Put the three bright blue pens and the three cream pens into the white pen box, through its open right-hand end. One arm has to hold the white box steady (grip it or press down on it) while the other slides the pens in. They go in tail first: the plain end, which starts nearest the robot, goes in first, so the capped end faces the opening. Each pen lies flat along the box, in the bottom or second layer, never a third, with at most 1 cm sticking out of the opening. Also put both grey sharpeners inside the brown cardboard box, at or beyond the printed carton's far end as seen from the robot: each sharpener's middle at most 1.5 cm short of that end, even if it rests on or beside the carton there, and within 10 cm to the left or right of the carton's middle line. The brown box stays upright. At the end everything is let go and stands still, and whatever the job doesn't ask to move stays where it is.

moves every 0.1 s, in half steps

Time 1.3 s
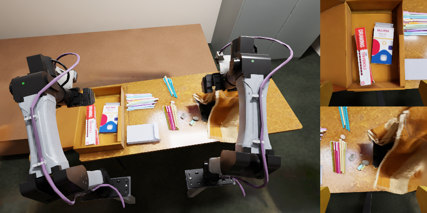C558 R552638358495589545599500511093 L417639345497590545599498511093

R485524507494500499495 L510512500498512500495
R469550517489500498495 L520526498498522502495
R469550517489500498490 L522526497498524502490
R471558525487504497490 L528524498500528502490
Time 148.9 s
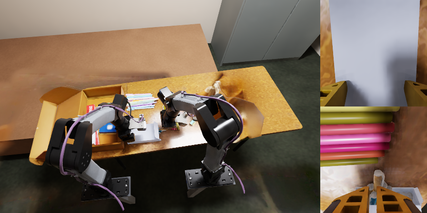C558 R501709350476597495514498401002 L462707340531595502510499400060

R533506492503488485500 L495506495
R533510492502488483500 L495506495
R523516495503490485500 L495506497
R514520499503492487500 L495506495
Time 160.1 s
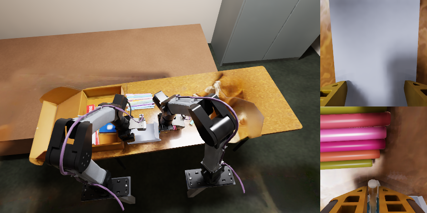C558 R498713349480598497512500401008 L462707340531595502510499400060

R485486499497498505500 L495506495
R485486499497498505500 L495506495
R485486499497498505500 L495506497
R485486499497496505500 L495506497
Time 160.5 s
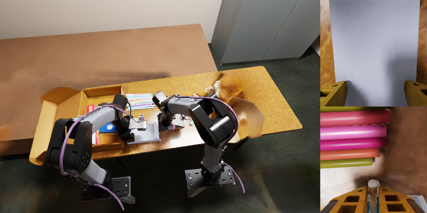C558 R498713349481598497512500401008 L462707340531595502510499400060

R487486499497498505500 L495506497
R492488500 L495506495
R494492499 L495506497
R496494499 L495506497
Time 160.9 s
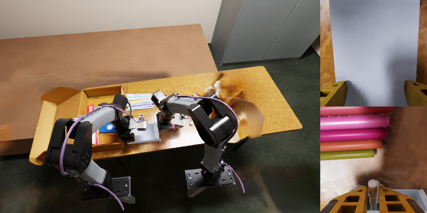C558 R496712349480598497513499401008 L462707340531595502510499400060

L495506497
L495506495
L495506497
L495506497
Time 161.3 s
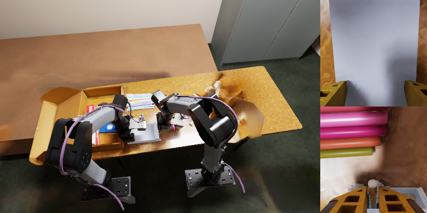C558 R496712348479598496513498401008 L462707340531595502510499400060

L495506497
L495506497
R500500502500500500514 L495506495
R500500502500500500510 L495506495
R500500502500500500506 L495506497
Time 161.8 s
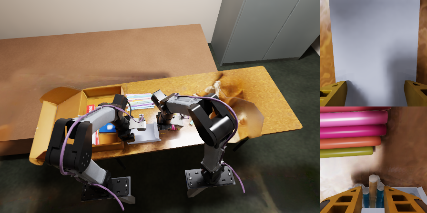C558 R496711348479598496513498401019 L462707340531595502510499400060

L495506497
L495506495
L495506497
L495506497
R504488501 L495506497
R508474500 L495506497
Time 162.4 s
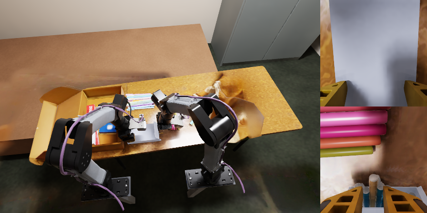C558 R496711348479598495513498401018 L462707340531595502510499400060

R508476500 L495506495
R506480499 L495506495
R506484501 L495506495
R502484502 L495506497
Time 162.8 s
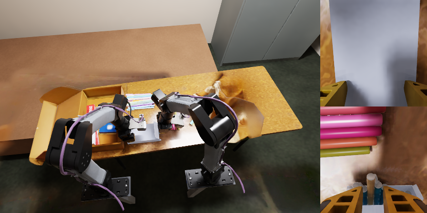C558 R497710348480598494514496401018 L462707340531595502510499400060

R501484504 L495506497
R501484504505500503500 L495506497
R501486504 L495506495
R500492502 L495506495
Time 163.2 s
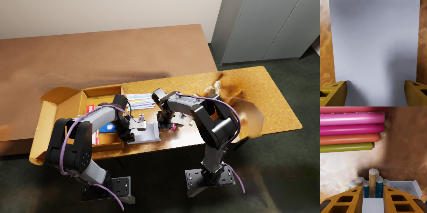C558 R497708348479598496514498401018 L462707340531595502510499400060

L495506497
L495506497
L495506495
L495506497
L495506497
R512504499500498502489 L495506497
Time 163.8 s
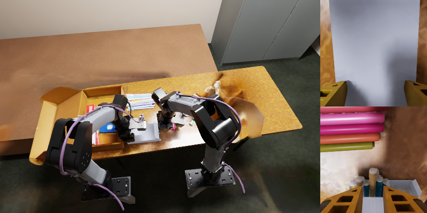C558 R497708348479598496514499401015 L462707340531595502510499400060

R522504499500496502489 L495506495
R528506498498496502495 L495506495
R527508492 L495506497
R522510489498494502500 L495506497
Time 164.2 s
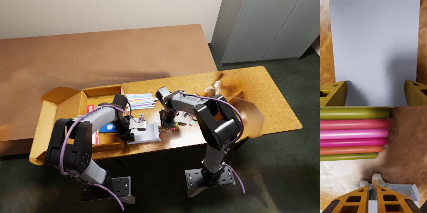C558 R500708350478597496514499401006 L462707340531595502510499400060

R518516488498494502500 L495506495
R516518490 L495506495
R513522493 L495506497
R507518496 L495506497
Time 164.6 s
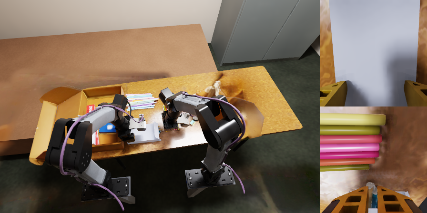C558 R503709348478597494516497401006 L462707340531595502510499400060

R502514500 L495506497
R498510502 L495506497
R498508502 L495506497
R498510500 L495506497
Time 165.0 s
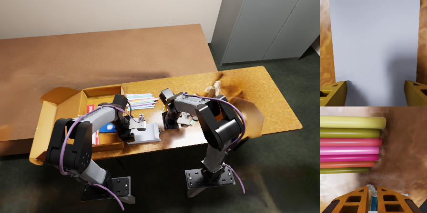C558 R503710348478597494517498401006 L462707340531595502510499400060

R498508500 L495506497
R498504502 L495506497
L495506497
L495506495
